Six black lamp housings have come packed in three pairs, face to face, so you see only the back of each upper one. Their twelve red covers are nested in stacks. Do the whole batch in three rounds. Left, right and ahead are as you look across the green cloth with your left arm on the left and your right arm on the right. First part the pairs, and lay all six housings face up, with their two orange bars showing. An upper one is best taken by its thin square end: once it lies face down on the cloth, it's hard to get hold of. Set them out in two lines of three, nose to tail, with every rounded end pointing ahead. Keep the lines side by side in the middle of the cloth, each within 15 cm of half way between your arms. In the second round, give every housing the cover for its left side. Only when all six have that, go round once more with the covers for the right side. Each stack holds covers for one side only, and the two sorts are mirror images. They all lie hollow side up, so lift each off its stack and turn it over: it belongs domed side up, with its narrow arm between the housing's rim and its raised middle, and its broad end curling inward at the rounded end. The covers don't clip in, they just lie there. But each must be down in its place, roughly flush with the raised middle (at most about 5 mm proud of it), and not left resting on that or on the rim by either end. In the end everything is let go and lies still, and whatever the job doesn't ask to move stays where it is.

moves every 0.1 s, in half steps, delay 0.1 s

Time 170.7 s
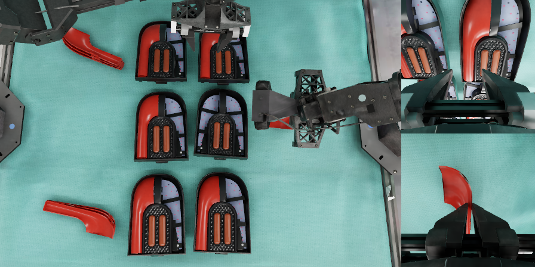C577 R555688307500596528506472596004 L503676340493598481600507499045

R497488498492510505497 L496480488498500487500
R491476495484518511497 L490456475497502475500
R473454495468534525497 L471420452496502453500
R459436494459546536497 L451404435497502440500
R437424504459554548497 L442424434508492430500
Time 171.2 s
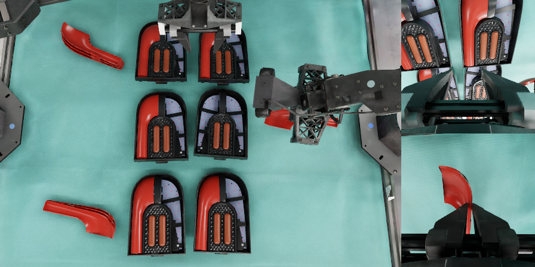C577 R552683306494598517520485597004 L500666334511597479599488498045

R424424513465556554497 L439454442517482426500
R416428526472558558497 L453494457527474430500
R413432538478560559497 L468516469532472433500
R409436550481562559497 L484520472531476434500
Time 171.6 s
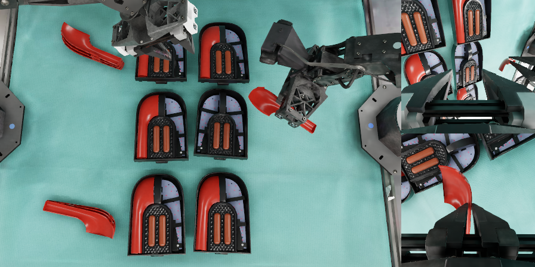C577 R539670308466594505551514585004 L492655326555583495583445504045

R407440556485562559497 L492516471529480433500
R405444557484560561497 L497506470523486439500
R436464536489536540497 L499506467514496454500
R436470536489534540497 L503496448512506449500
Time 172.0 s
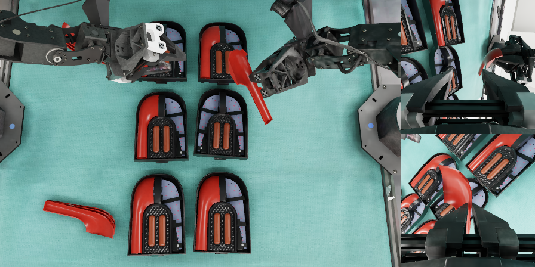C577 R524659317439578513568543560004 L491653322583554516554416505045

R423468526479536550497 L499482417510518441500
R404460519473538563497 L491470392505526430500
R419464507475528557497 L478472390497530440500
R438474483475510545497 L481496432498520468500
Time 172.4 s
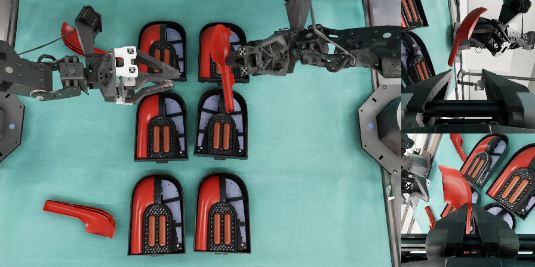C577 R511652323422559521563569536004 L491644309598515509516401499045

R435472460470498550497 L479506438496518476500
R437474434461486553497 L484518460497512489500
R443474416451480554497 L491526469499510495500
R462480416455476543497 L497536486501504505500
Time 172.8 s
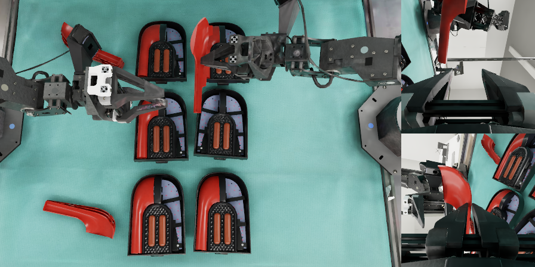C577 R500644318407535513536592514004 L488638299600496499496400502045

R478490425461476530497 L499540495502502508500
R491500450477484514497 L500540496502502508500
R498510473492490505497 L500540496502502508500
R502514485 L501540498504500509500
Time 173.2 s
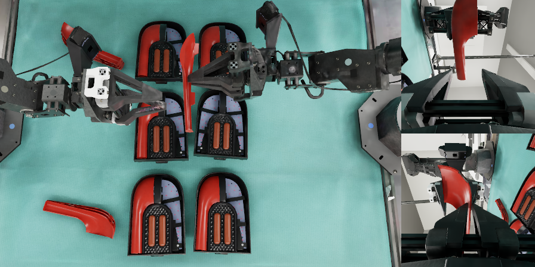C577 R495640309402518498518598497004 L487639298600495498495400502045

R505514489 L501530498502500508500
R505512491 L501518498
R505514491 L500510500
R501510494 L498506499
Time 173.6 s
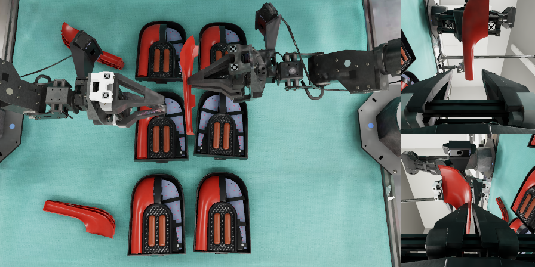C577 R496641308402518497518598498004 L487643298600498498498400502045

R501508494
R500504496
hold
hold
